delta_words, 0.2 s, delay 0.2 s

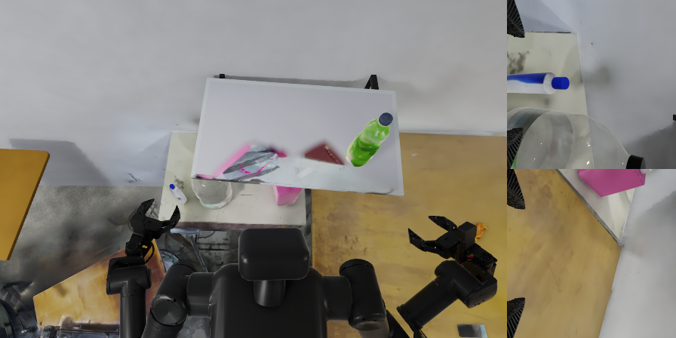R 575 1130 257, -41 59 70, 88 4 47, 95. L -353 1178 356, 25 40 88, 96 0 -27, 95. Camera 1338, -1 92 38, 100 1 0

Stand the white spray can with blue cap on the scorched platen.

L right 3 down 7 away 11 tipaway 0 close 10
